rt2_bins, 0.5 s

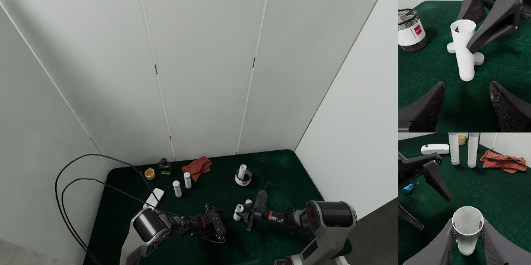R 244 -157 104, 49 74 -46, 83 -55 1, 31. L 223 -84 79, 28 -83 -48, -96 -29 -7, 61. Camera -80 37 975, 70 -4 -71, -8 -100 -3

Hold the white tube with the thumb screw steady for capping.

0 128 128 128 128 128 128 255 128 123 121 119 138 125 97
